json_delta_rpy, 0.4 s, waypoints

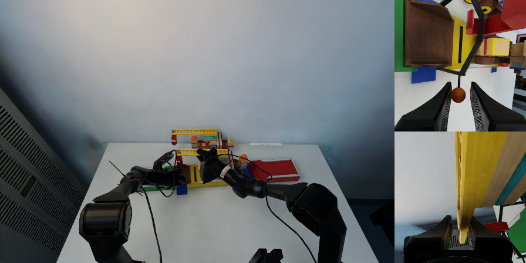R 407 84 204, 70 71 -5, -13 6 -99, 20. L 337 166 109, 35 -62 -71, 11 -72 68, 24. Camera -112 80 872, 70 2 -72, 1 -100 -1

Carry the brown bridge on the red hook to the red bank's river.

{"right": {"position": {"x": 0.7, "y": -0.1, "z": 4.0}, "rotation": {"roll": 0.6, "pitch": -0.9, "yaw": 0.3}, "grip": 0.19}, "left": {"position": {"x": 0.0, "y": 0.0, "z": -0.1}, "rotation": {"roll": -0.1, "pitch": 0.1, "yaw": 0.1}}}
